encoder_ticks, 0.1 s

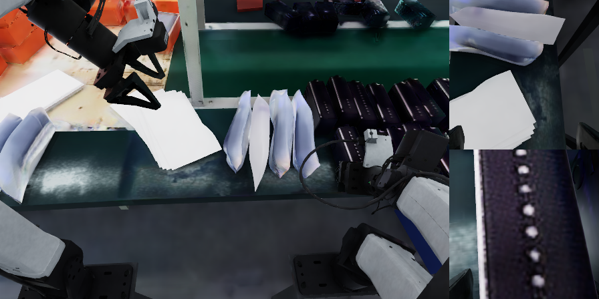R joints -32 53 13 -15 -16 -21, 210 -338 38, 61 -6 -79, -11 -99 -1, 70. L joints -12 94 95 -81 38 75, 289 94 254, -1 -63 -78, -100 0 1, 79. Camera -74 -10 571, 57 -4 -82, -5 -100 1
1681,2650,2193,1873,1868,1809,70,1913,3121,3126,1121,2481,2905,79

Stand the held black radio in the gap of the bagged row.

1688,2645,2190,1882,1875,1826,71,1913,3121,3126,1121,2481,2905,80
